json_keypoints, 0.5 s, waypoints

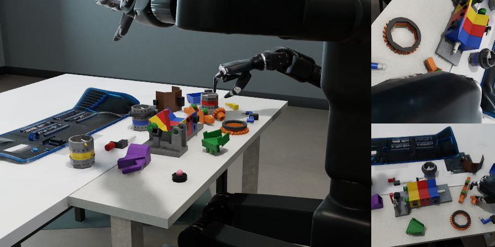R 456 -138 96, 19 53 -82, 70 52 50, 30, tips -33 85 168, -36 138 178, -33 94 115, -52 95 113, -70 99 108. L 525 274 344, 61 -28 -75, 51 -59 63, 86, tips 2 72 167, 4 172 177, 14 99 111, 32 102 111, 50 107 111. Camera -226 1169 466, 50 -81 -30, -85 -53 0
{"right": {"points": [433.1, -201.5, 195.0, 438.6, -150.7, 83.5, 473.7, -124.6, 108.5], "thumb": [-33.1, 85.2, 168.1], "index": [-36.1, 138.2, 178.5], "middle": [-33.2, 93.7, 115.2], "ring": [-51.9, 94.7, 112.6], "little": [-70.2, 98.7, 108.5]}, "left": {"points": [452.0, 307.6, 433.2, 551.6, 243.3, 377.2, 497.8, 305.4, 310.4], "thumb": [2.2, 72.0, 166.5], "index": [3.7, 172.2, 176.7], "middle": [13.5, 99.0, 111.3], "ring": [32.1, 102.1, 110.7], "little": [49.7, 107.2, 110.6]}}

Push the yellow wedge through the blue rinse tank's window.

{"right": {"points": [430.2, -266.4, 190.7, 456.5, -296.8, 75.3, 480.7, -257.1, 79.8], "index": [-36.1, 138.3, 178.5]}, "left": {"points": [451.8, 307.6, 433.2, 551.5, 243.2, 377.3, 497.7, 305.3, 310.3], "thumb": [2.2, 71.9, 166.5]}}
